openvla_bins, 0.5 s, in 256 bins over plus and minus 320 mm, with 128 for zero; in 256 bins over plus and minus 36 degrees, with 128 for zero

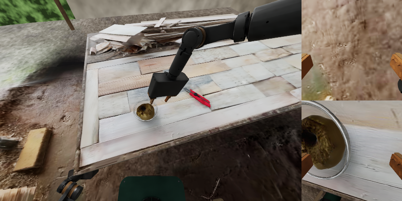R 40 1 487, -25 60 76, 91 -13 40, 72. L -431 489 760, -4 28 96, 100 2 4, 72. Base. Camera 496, 0 -55 -84

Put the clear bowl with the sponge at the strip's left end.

126 134 129 126 128 129 67 128 128 128 128 128 128 255 128 128 128
